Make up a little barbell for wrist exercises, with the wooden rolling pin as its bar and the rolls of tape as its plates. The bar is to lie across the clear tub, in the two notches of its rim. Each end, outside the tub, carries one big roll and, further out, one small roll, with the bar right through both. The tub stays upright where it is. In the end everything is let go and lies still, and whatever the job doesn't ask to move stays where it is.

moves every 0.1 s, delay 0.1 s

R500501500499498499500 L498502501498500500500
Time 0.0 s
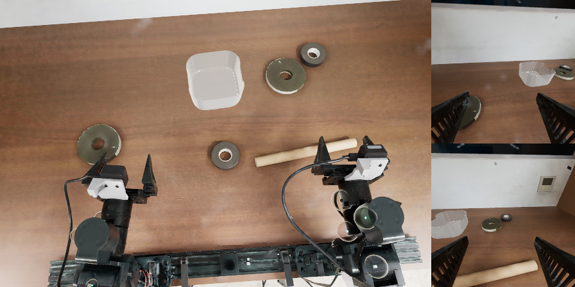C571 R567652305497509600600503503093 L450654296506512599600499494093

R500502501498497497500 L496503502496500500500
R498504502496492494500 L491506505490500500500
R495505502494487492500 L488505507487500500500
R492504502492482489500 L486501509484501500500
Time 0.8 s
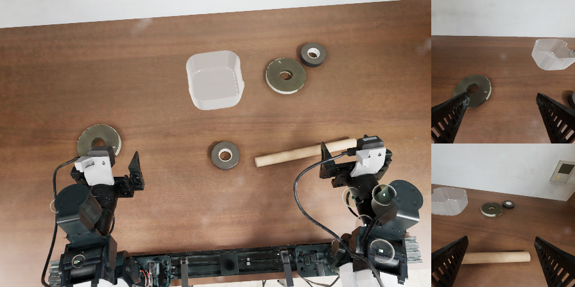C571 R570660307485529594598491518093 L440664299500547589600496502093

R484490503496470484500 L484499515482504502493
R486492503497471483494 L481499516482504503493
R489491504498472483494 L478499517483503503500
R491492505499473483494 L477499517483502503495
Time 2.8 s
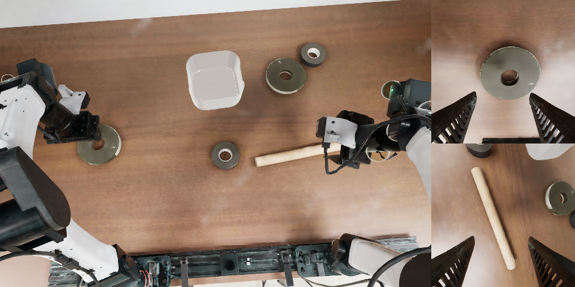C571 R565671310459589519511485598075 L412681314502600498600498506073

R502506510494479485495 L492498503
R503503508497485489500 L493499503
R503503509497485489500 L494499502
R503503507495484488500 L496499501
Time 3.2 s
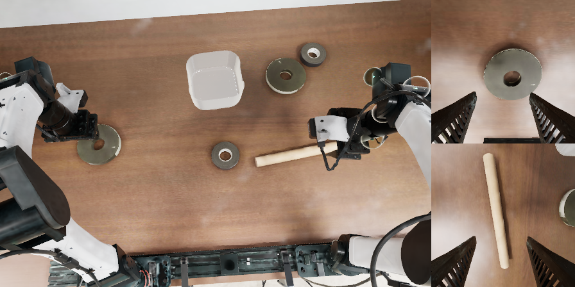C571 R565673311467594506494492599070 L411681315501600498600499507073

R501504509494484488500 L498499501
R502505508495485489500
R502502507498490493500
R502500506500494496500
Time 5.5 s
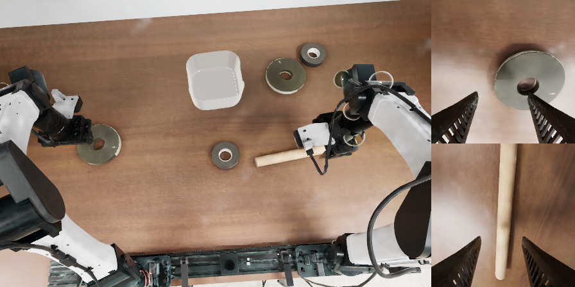C571 R563684310480598495476500597057 L405689314500600500600500507069

R500526491498503500500 L505526494
R500527491497503500500 L505522495498501498500
R501526490496503500500 L505518495497501498500
R501521490497503500500 L505514495
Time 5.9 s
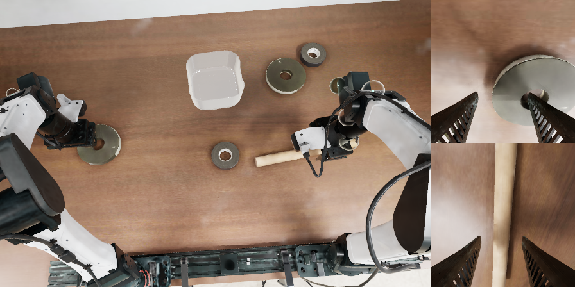C571 R563691310480598496477499597057 L405695314501600499600499507069

R501518491497503500500 L505510496
R501516491497503500500 L504506497
R501516491497503500500 L504505497
R501515491497503500500 L504505497
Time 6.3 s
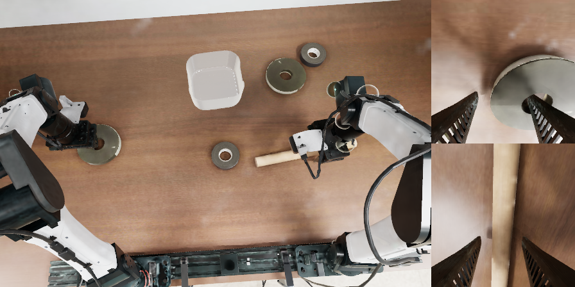C571 R563694310480598496477499597057 L406696314501600498600499507069

R501514492497503500500 L504505497
R501514493497503500500 L505505496
R502514493498503500500 L504504496
R502513493497502500500 L503503497
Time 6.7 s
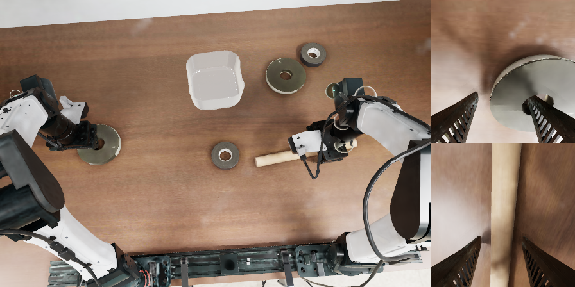C571 R563696311480598496477500597057 L406696314501600498600499507069

R501513492497502500500 L503503497
R501513493497502500500 L503503497
R501513492497502500500 L503503497
R502513493497502500500 L503503497
R502513493497502500500 L503503497
R501513493497502500500 L503503497
R501514492497502500500 L503503497
R502513493497502500460 L503503497499501500460
R502513492497502500460 L503503497499501500460
R501513493498502500465 L502504496499500500460
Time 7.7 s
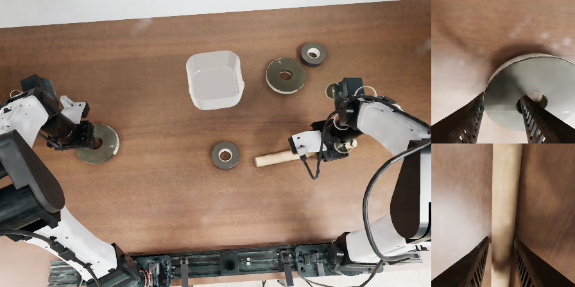C571 R563696310480598495477500597026 L406696314502600499600498506046

R501513493498502500475 L502503496499499500460
R502513493498502500475 L502503496499500500460
R501513493498502500475 L502503496499500500460
R501513493498502500490 L502503496
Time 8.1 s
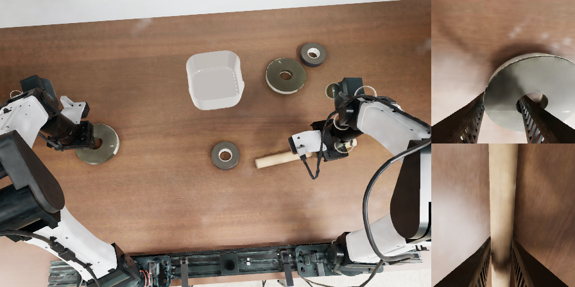C571 R563696310480598495477500597026 L406696314502600499600498506046

R502513493498502500490 L502503497
R502513493498502500490 L502503497
R501513493498502500490 L502503497
R501513493498502500490 L502503496
R501513493498502500490 L502503497
R501513493498502500490 L502503497
R502513493498502500490 L502503497
R501510493498502500490 L502499496
R501506493498502500490 L502495496
R499496495 L505486497
R497486497 L508477498501501499490
R488474506501503501490 L516467500505504498490
R479463519506503501490 L525457504510507497490
R472461527508504501490 L532453510515510497490
R469463528509505502490 L538453514518511495490
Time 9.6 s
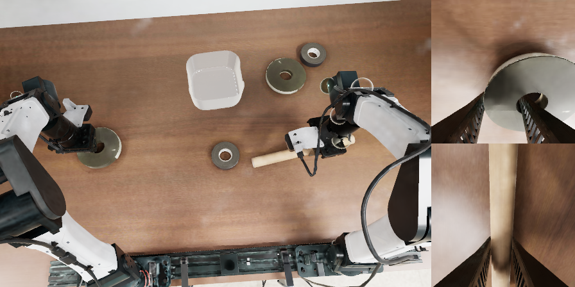C571 R558690311481598492475503597026 L410693311503600497600497503046

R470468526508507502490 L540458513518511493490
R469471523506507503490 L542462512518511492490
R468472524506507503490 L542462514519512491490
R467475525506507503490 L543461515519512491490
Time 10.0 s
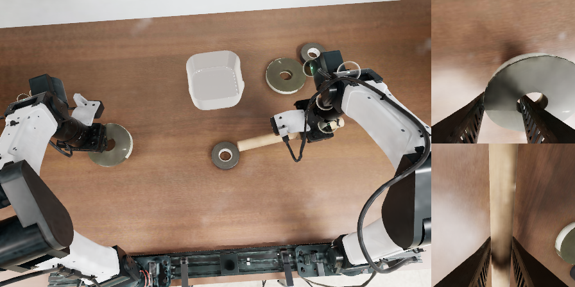C571 R547679321480598502476493597026 L422685312508599509599492490046

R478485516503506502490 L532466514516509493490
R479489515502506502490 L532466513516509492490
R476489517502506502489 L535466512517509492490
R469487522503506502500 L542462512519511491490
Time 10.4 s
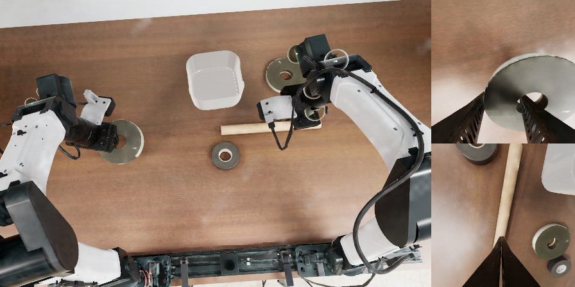C571 R538674328478597507478488597000 L430681313514598517598489481046

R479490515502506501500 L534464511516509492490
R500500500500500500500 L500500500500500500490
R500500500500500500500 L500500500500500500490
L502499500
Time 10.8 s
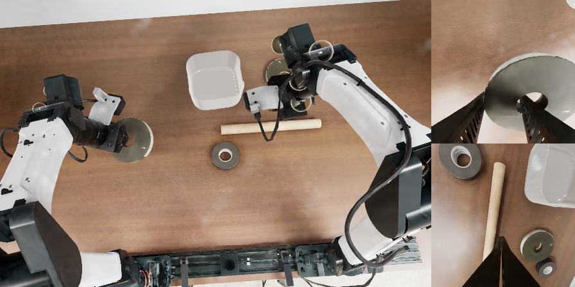C571 R532671331477597510478485596000 L435680313516597518596489476046

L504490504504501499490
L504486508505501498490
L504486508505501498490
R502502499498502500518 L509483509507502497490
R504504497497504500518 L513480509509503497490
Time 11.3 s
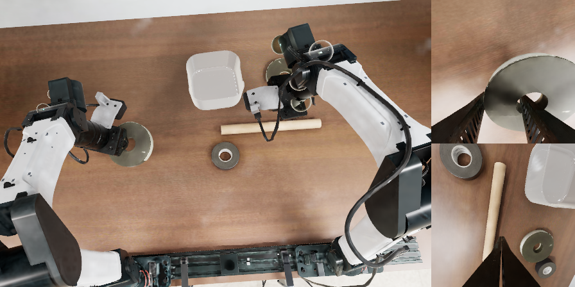C571 R532671331477597510478485596003 L435681312516597517596489476046

R507508495493507499531 L523473510512506494490
R510512493491510499520 L535466510516509492490
R510515494490511499524 L544460510519512490490
R511516495491511500516 L547458510520513489490
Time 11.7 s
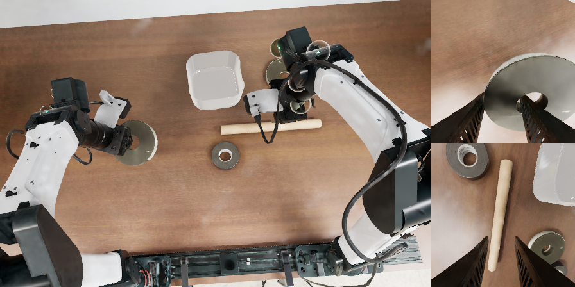C571 R533674328479598503482494598045 L441677313519595525594489469046

R510514496493510500507 L542461509517512489490
R507515497495508501500 L543462507517512489490
R505519495495507501500 L544462507517512489490
R505521494495506501500 L542462506516511489490
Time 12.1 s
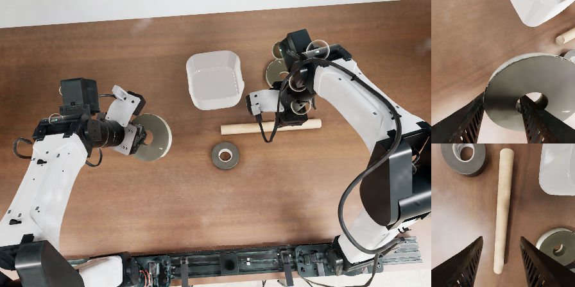C571 R535678328480598500488498599052 L452670315528589535589489456046

R504524493495505501500 L543460506516512488490
R504524494497504501500 L545459505517512487490
R503522494497503501500 L542461503516511488490
R503522493496503501500 L544459502515512487490
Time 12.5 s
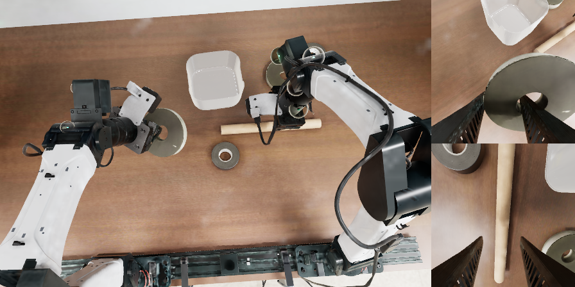C571 R535683328480598499490499599052 L461664317536583542584491446046

R503523494497503501500 L545458502515512487490
R503522493497503501500 L542460502514511487490
R503521493496503501500 L543458500514511487490
R502520494496503501500 L544457500515512486490
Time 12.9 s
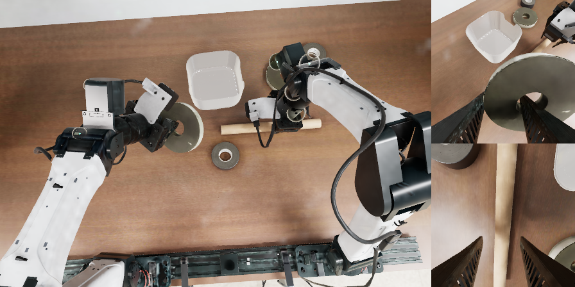C571 R535688328480598499490499599052 L473657319547574548576494435046

R502519495497503501500 L541458499514511487490
R502516494497503501500 L539459497513511487490
R502513494497503501500 L535461496512510488490
R501512494497503501500 L532462496511510489490
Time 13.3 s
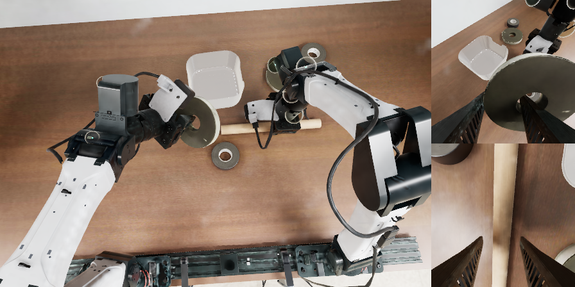C571 R535692328480598499490499599052 L484651321557564551568498427046

R501512494497503501500 L528464495509509489490
R502511493497503501500 L522467495508507490490
R502509493497502501500 L520467496507506491490
R502508493497502501500 L518469495507506491490
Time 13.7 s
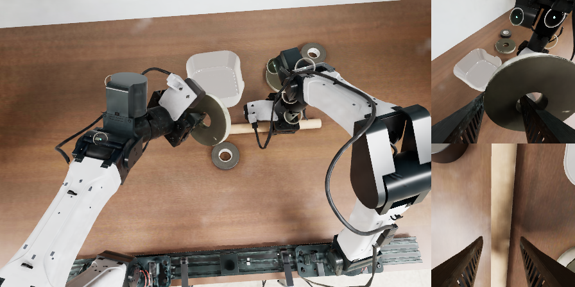C571 R535693329480598499490499600052 L489648321562560551564499424046

R502507493497502501500 L518468496507506491490
R502507493497502501500 L518468496507506492490
R501506495497502501500 L518470495507506492490
R501503497 L518468497507506492490
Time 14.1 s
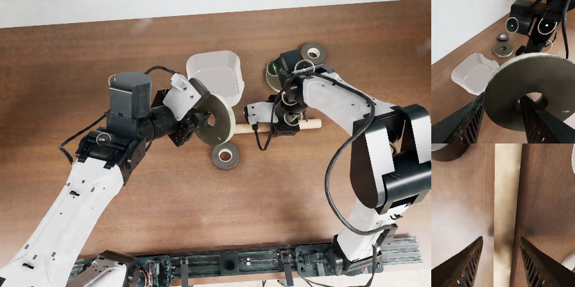C571 R535694327481598498491501600052 L491646321564557551562500422046

L516469497507505492490
L514471496506504492490
L512472497505504492490
L509475496504504493490
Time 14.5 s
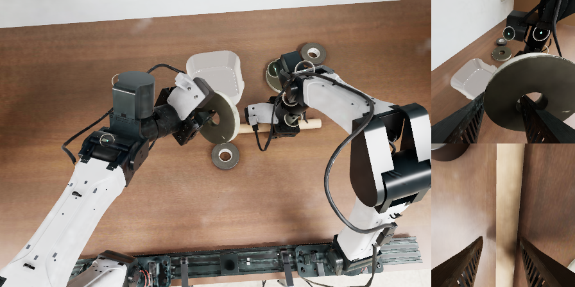C571 R536695327480598496492502600052 L494644321566555552561502420046

L509475496504504493490
L509475496504503493490
L508476496504503494490
R500500501501500500460 L507477496503503495490
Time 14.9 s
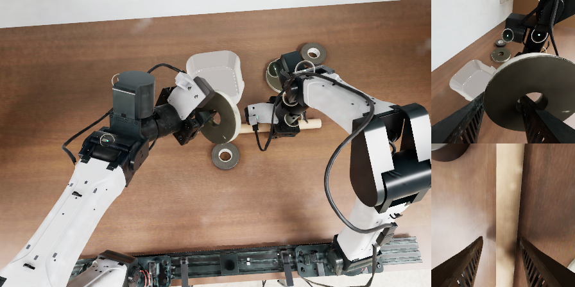C571 R536695327480598496492502600052 L494644321567554551560501420046

R500500501501500500460 L505480497503502496490
R500499500500500500470 L504483500503501497490
R500499499500500500475 L502487502503500498490
R500499499500500500475 L501490503
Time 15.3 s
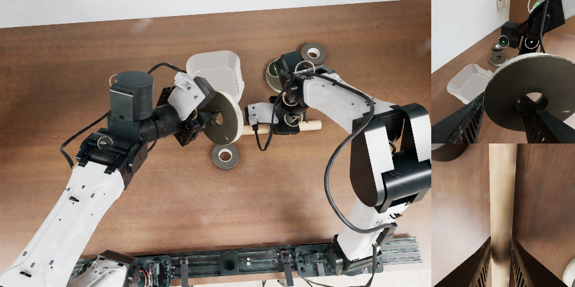C571 R535695327479598497492502600026 L496640319571550550558500419046

R500499499500500500475 L500494502
L500497502
L499499502
L499499501
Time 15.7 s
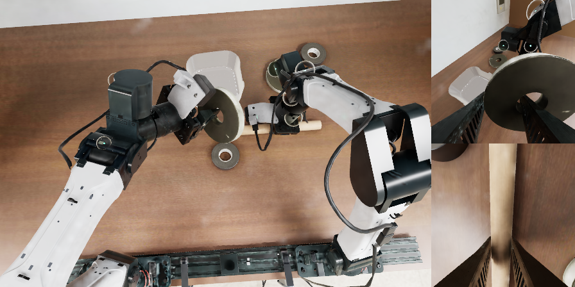C571 R535695327479598497492502600026 L496638320571549551558500419046

L499500501
hold
R500496500
R500492500
R499480502
R498469504
R494450515506500501490
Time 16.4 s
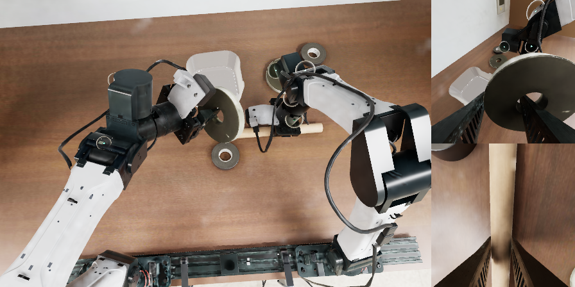C571 R537694323481598490493509599026 L496638320571549551558501419046

R489434526510499502490
R483425534513499502490
R479425537514498502490
R471438541515498501490
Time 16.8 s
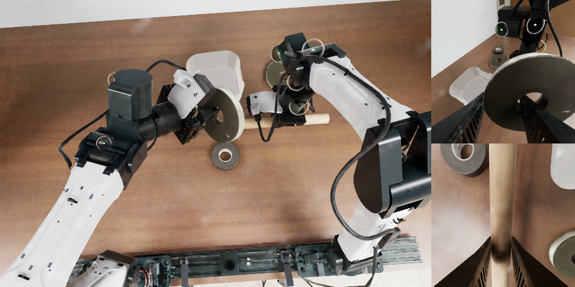C571 R535675329480598494493505600026 L496638320571549551558501419046

R464449543515497500490
R461471541513498499490
R463490537510498498490
R465498534509499498490
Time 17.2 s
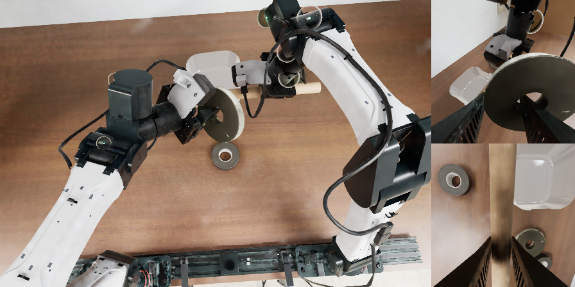C571 R523663341478597507490491599026 L496638320570549551559501419046

R476497525507500498490
R474496523509500499490
R468496526511499500490
R459498531512499500490
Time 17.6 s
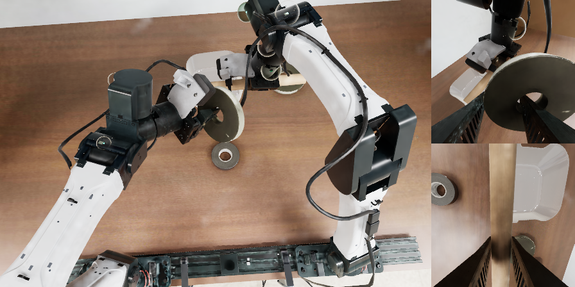C571 R517663346479597511490486599026 L496638320570549551559501419046

R468499523509499499490
R468502521509499500490
R467501523511500501490
R464501524512500501490
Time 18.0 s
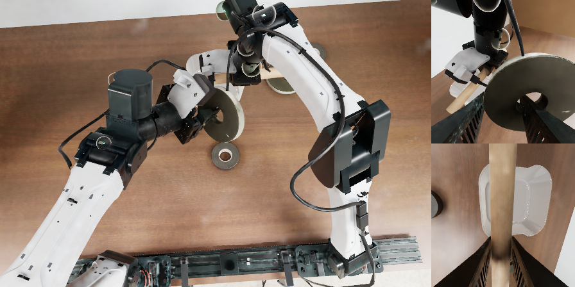C571 R507665352478596518489479597026 L496638320570549551559501419046

R472500516508500500490
R477503513507500500490
R481504514508500500490
R482505514508500500490
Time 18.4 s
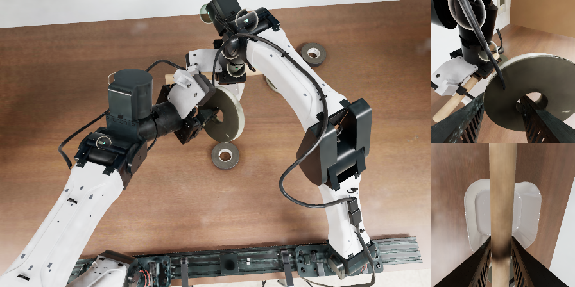C571 R498667356476594525489472595026 L496638320570549551559501419046

R483509508505500499490
R487511505503500499490
R490512504
R493512503
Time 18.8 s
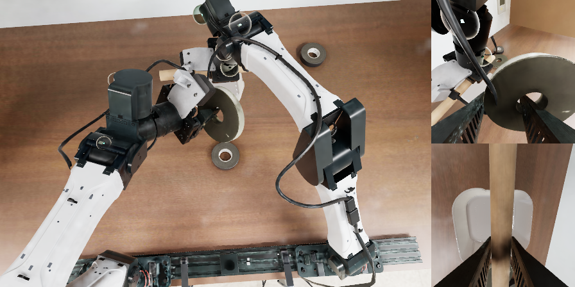C571 R495668358475593528489469594026 L496638320570549551559501419046

R494514503
R494514502
R494514502
R494511502
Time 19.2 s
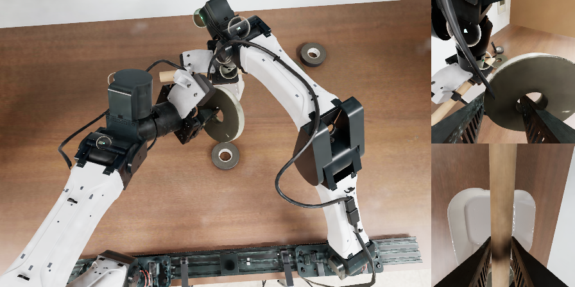C571 R495671358475592528490468594026 L496638320570549551559501419046

R494508501
R493505502
R494505502
R494505502
R494505502
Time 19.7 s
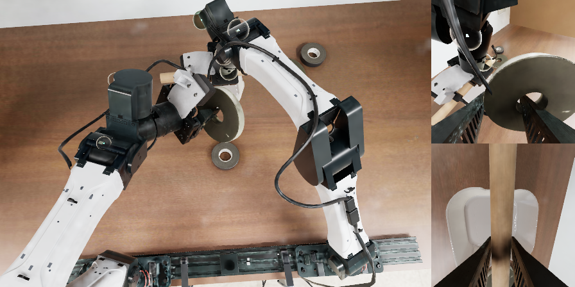C571 R495672358475593528490468594026 L496638320570549551559501419046

R495504501
R497502502
R498499503
R499496504
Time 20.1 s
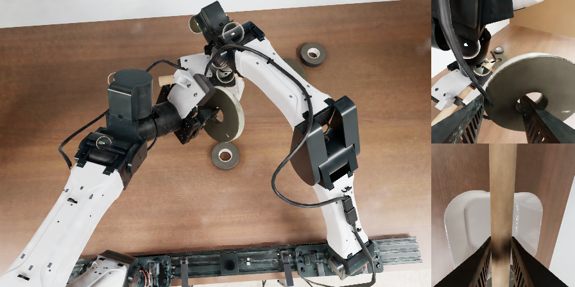C571 R494675357477593528488469594026 L496638320570549551559501419046

R499495504
R498494503
R498495503
R499496502
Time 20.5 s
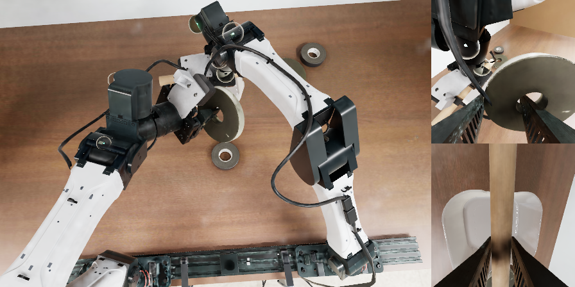C571 R494674358477593529488468594026 L496638320570549551559501419046

R499497501
hold
hold
hold
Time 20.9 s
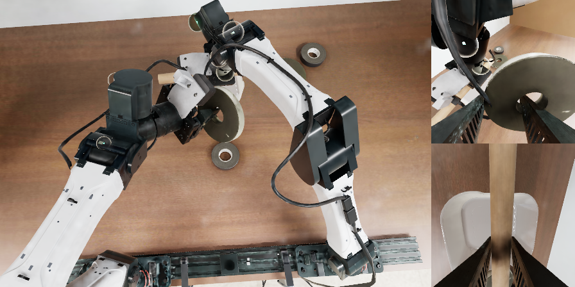C571 R493673358476592530489467594026 L496638320570549551559501419046

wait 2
R500502500
R500503501
R500506503500499500490
R499509505
R499511506500498500490
R500512506
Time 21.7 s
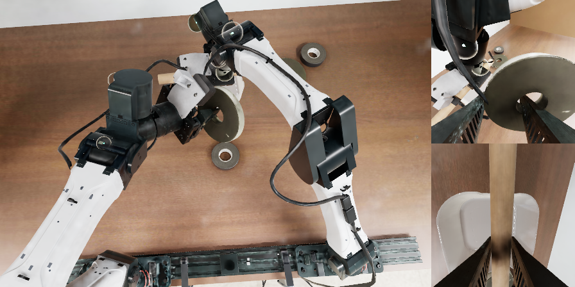C571 R493675359476593529489467594026 L496638320570549551559501419046

R500509504
R500507503
R500505501
R501505500
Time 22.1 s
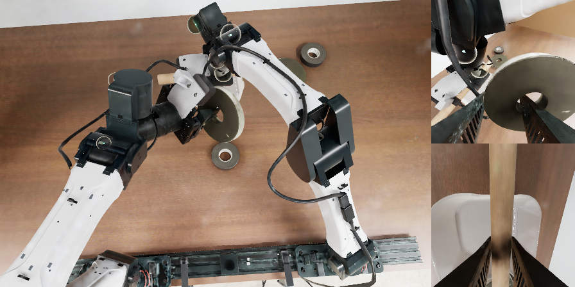C571 R492677360476592530489467594026 L496638320570549551559501419046

R502506499
R502506499
R502506499
R502506499
